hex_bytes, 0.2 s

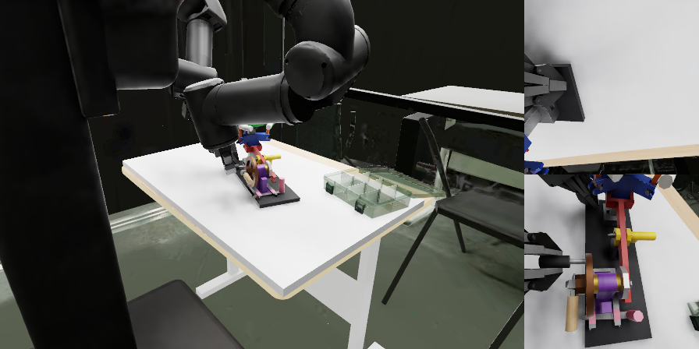R -87 324 809, 12 90 43, 32 37 -87, 17. L -90 375 997, 55 81 20, 76 -59 28, 0. Camera 402, 0 40 92, 100 0 0

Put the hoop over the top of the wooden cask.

8038017F6800800800FFF800800800800800800FFF
